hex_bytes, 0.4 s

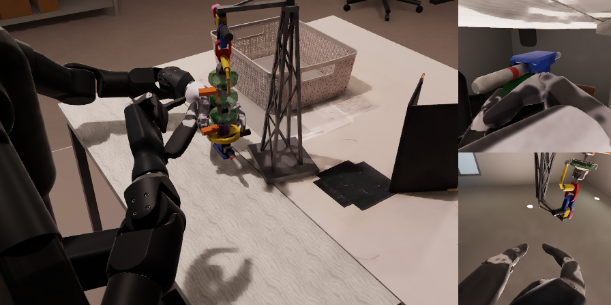R -70 394 696, 63 -37 68, -72 6 69, 20, tips 6 97 169, 8 140 178, -12 101 122, -23 102 121, -37 101 123. L -21 597 927, -4 -1 -100, 100 0 -4, 72, tips 29 90 164, 30 181 167, 30 111 106, 50 114 101, 65 118 97. Camera 683, -1 58 82, 100 1 0

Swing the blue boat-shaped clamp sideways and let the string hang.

800800800800800800B4D8008008008008008008008008008008008008008008007DF8067947F4804802614800800800800800800800800800800800800800800800
